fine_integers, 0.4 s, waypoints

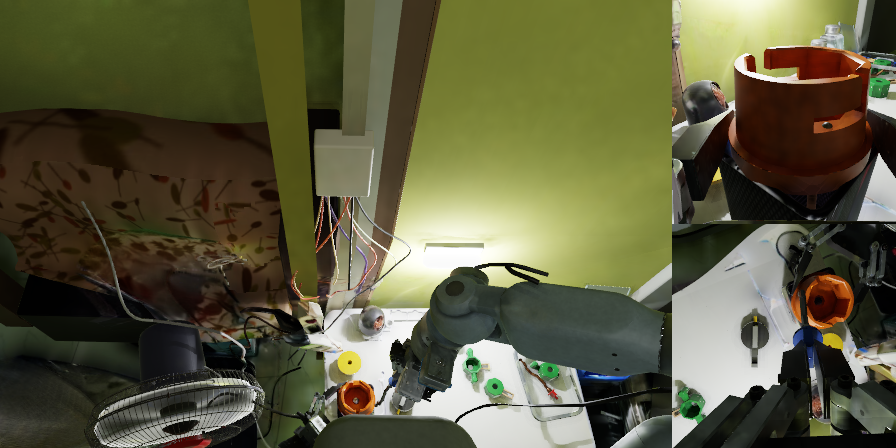R 270 -56 276, -10 24 -97, 30 93 20, 6. L 269 9 110, 67 -74 -8, -74 -67 0, 82. Camera 15 54 1300, 49 1 -87, 2 -100 0
26960,-5558,27635,-4397,-29571,-3407,580,26867,861,10994,18087,-8019,16644,8179

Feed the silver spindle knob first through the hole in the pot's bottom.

29353,-373,27297,-586,-29966,-853,0,26859,857,10997,18087,-8023,16643,4115
